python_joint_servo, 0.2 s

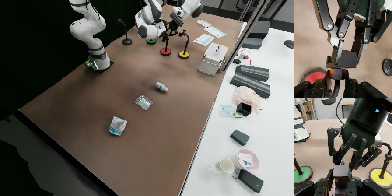R joints -11 1 41 -142 99 130 -140, 406 -117 233, 5 90 -42, 100 -5 1, 31. L joints -1 80 -87 -75 47 103 15, 406 -79 203, -45 -36 -82, -88 2 47, 30. Camera 816 -1084 765, -29 49 -82, 85 52 1
right.servo_j([-0.190, 0.022, 0.708, -2.470, 1.726, 2.264, -2.436])
right.gripper.move(0.031)
left.servo_j([-0.016, 1.393, -1.516, -1.309, 0.826, 1.800, 0.261])
left.gripper.move(0.030)

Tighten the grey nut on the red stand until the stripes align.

right.servo_j([-0.191, 0.041, 0.706, -2.462, 1.712, 2.253, -2.427])
right.gripper.move(0.000)
left.servo_j([0.092, 1.274, -1.495, -1.611, 1.080, 2.007, 0.125])
left.gripper.move(0.000)
